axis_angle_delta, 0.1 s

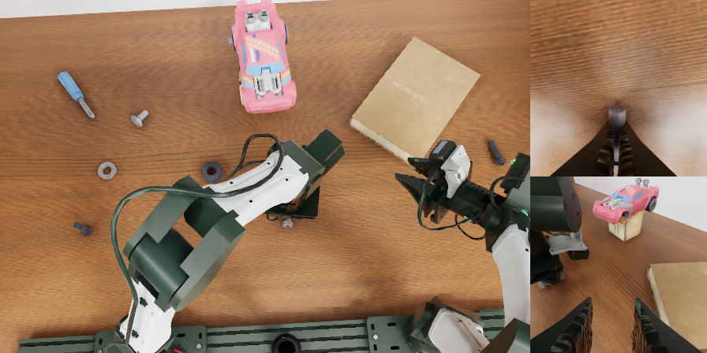R 272 -224 159, 64 67 -38, 72 -69 -2, 37. L 251 -22 13, 0 0 -100, -17 -99 0, 10. Camera 16 28 886, 33 -1 -94, -5 -100 -1

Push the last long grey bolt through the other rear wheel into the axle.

right position: 0.0 0.0 0.0; gripper: 3.6
left position: 1.8 -1.2 4.1; rotation: -0.69 -0.48 0.54 7.5; gripper: 0.4
